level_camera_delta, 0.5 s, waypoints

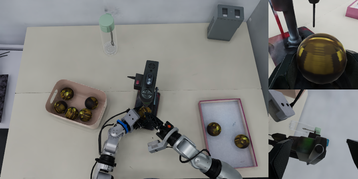R 60 858 251, -70 17 70, -26 -97 -3, 80. L 56 1035 323, 76 25 60, 63 -3 -78, 57. Camera 1079, 1 92 39, 100 -1 0

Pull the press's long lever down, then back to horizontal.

R501505509499503498501 L501503503502501501493
